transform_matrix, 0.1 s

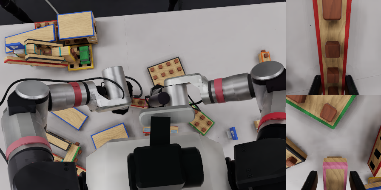R 229 -29 51, 7 25 -97, -96 26 0, 48. L 256 78 29, 0 0 -100, 97 -26 0, 31. Camera 82 21 1224, 15 -2 -99, -10 -100 0
right matrix: -0.255 -0.964 0.070 0.229 -0.933 0.264 0.245 -0.029 -0.255 -0.003 -0.967 0.051; gripper: 0.048
left matrix: 0.257 0.966 0.003 0.256 0.966 -0.257 0.000 0.078 0.000 0.003 -1.000 0.029; gripper: 0.031

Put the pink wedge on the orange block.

right matrix: -0.255 -0.964 0.069 0.227 -0.933 0.264 0.245 -0.029 -0.254 -0.002 -0.967 0.049; gripper: 0.004
left gripper: 0.000
